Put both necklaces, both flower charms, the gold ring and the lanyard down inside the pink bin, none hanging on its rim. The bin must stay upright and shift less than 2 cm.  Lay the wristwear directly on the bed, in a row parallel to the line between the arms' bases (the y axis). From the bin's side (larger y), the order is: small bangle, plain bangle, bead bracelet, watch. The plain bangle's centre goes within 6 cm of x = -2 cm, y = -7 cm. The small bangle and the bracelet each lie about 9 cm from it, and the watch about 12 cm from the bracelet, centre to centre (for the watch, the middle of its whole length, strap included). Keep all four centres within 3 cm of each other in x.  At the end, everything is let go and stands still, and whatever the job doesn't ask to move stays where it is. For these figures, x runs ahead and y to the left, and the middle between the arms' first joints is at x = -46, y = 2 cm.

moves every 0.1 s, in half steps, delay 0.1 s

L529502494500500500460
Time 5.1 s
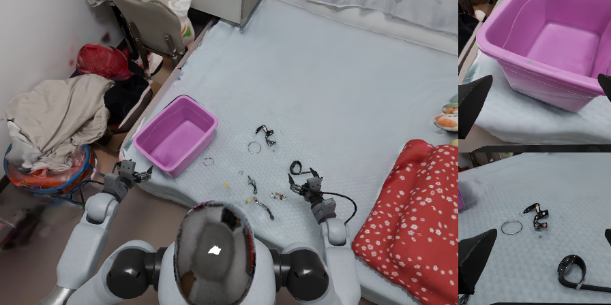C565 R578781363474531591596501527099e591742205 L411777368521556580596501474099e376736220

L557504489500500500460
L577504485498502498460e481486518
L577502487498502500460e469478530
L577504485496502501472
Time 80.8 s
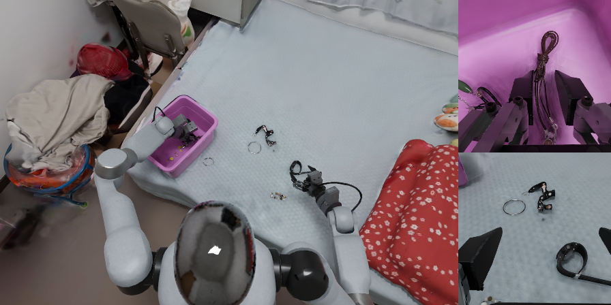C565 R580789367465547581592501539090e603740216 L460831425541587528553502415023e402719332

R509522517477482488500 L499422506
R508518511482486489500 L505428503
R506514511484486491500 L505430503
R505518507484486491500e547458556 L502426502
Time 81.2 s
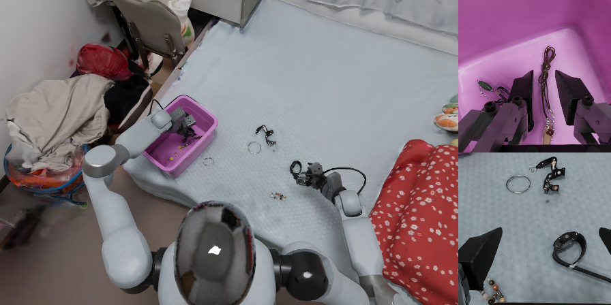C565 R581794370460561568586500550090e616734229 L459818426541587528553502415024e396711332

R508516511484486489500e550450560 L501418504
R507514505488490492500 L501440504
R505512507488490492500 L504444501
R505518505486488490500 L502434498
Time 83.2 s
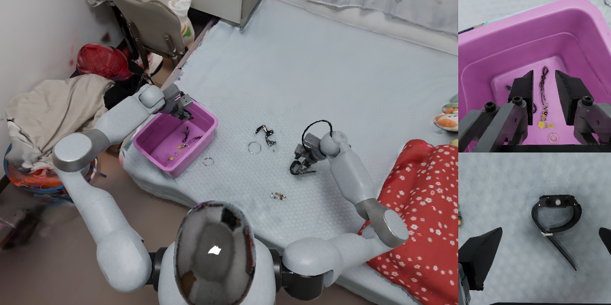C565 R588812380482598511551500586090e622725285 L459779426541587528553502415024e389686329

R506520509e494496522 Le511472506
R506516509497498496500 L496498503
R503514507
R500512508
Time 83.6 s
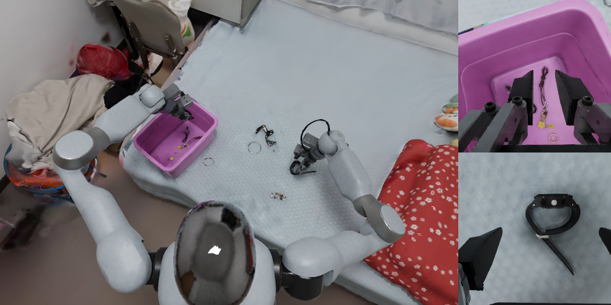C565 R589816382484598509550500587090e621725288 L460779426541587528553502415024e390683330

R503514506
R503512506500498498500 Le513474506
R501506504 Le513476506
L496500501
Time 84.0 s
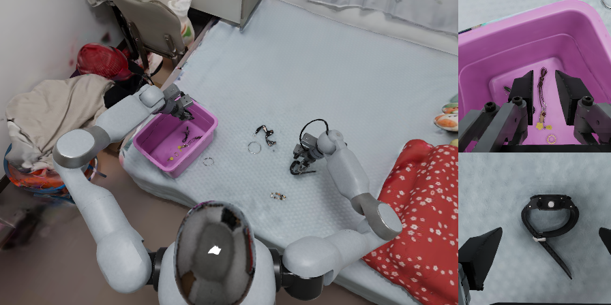C565 R589818383484598509549500587090e620726290 L460779426542586528553502415024e391681330

hold
hold
hold
hold
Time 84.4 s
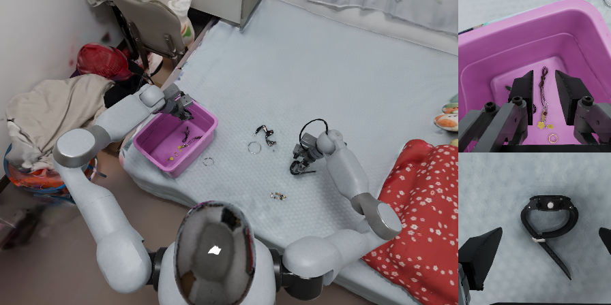C565 R589818383484598509549500587090e620726290 L459779426541587528553502415024e391681330

hold
hold
R496526503500498500500
R495544505500496500500
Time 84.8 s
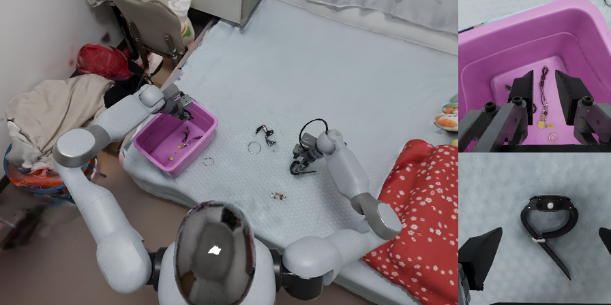C565 R589819384484598509549500587090e619727291 L459779426541587528553502415024e391680330

R494550501
R500530500
R500524500500498500500
R500524502
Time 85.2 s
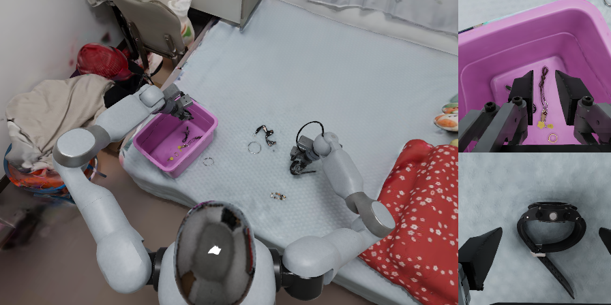C565 R588826384484598508547500588090e617730292 L459779426541587528553502415024e391680330

R500526498498498500500
R500522498
R500518500
R498516502500498500500
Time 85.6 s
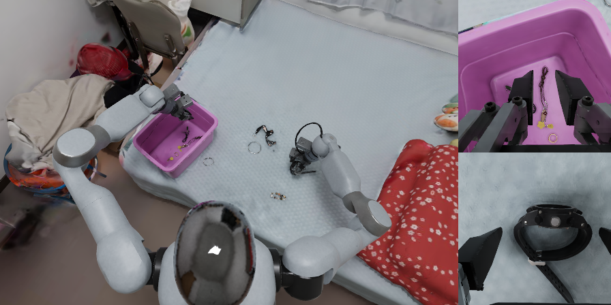C565 R587830385484598508546501589090e615731293 L459779426541587528553502415024e391680330

R500516502
R500516500
R500510500
R500506500
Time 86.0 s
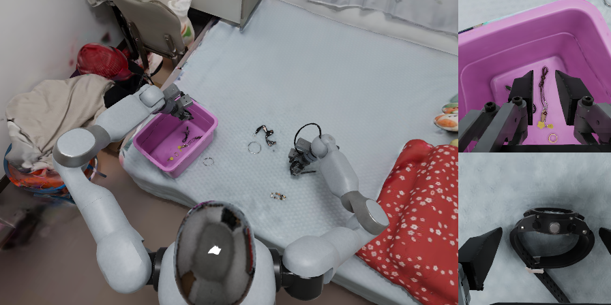C565 R587833385483598507545501589090e614732294 L459779426541587528553502415024e391680330

R502504500
hold
hold
hold
R500502500500500498460
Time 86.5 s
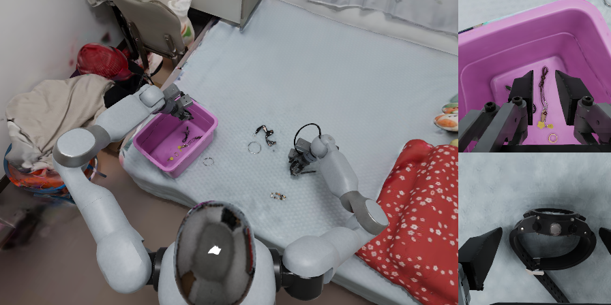C565 R587833385484598507545501589090e614733294 L459779426541587528553502415024e391680330

R500500500500500500460
R498500500500500500460
R500500500500500500460
R502500500500500500460
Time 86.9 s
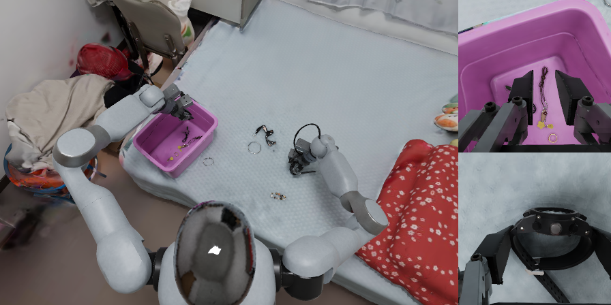C565 R587834385484598507544501590070e614733294 L459779426541587528553502415024e391680330

R502500500500500500460
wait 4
R491482496
R482464493500502500490
R459462485502508500490
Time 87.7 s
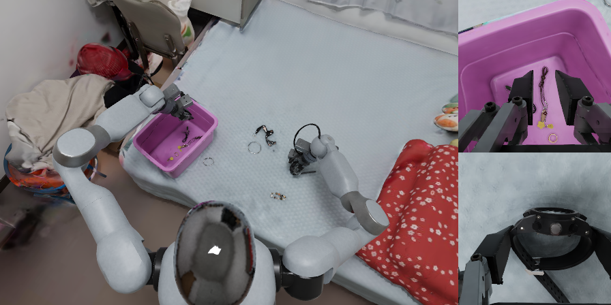C565 R586832384484598507545501589070e614732294 L459779426541587528553502415024e391680330

R439472477502510500490
R427488469501506506490
R452492483500506502490
R460494483500510498490e362682437
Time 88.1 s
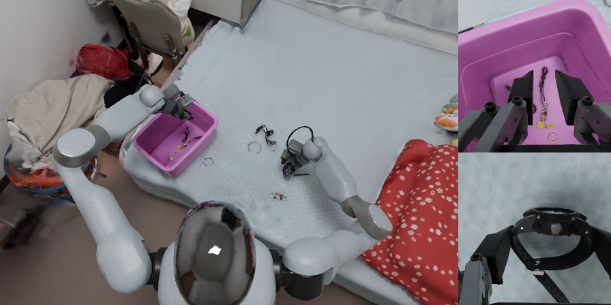C565 R576828380483598509550501586070e614735290 L459779426541587528553502415024e391680330

R450496481499516496490e319712428
R430504464499524504490e322692422
R460514451499528506490e358640419
R484512460499522506490e418574442
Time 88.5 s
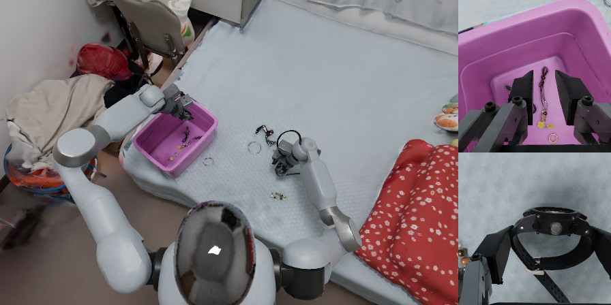C565 R567827379486598511552498586070e598755284 L459779426541587528553502415024e391680330

R490500488501508506490
R501490508
R498496502
R498498502
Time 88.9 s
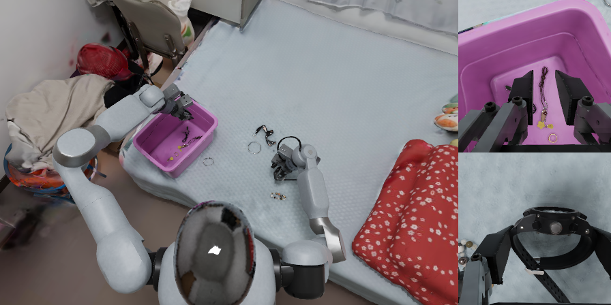C565 R565828375484598512557500582070e589763278 L459779426541587528553502415024e391680330

R498498502
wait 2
R491498494500486500490
R481498487498470498490
R481502483497466496490
R483508483499470496490
R484510483498478498490
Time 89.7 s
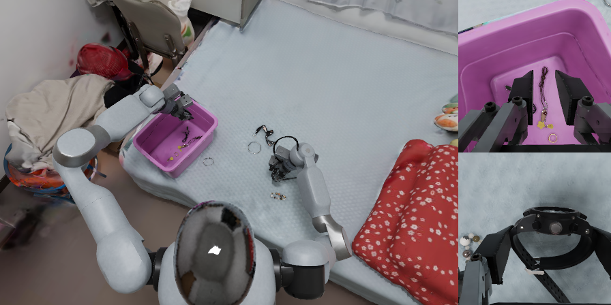C565 R561828373483598508541500591070e593760279 L459779426541587528553502415024e391680330

R487510486498484498490e523482506
R492510491500486498490e526480509
R499512492500486498490
R499510492500490498490
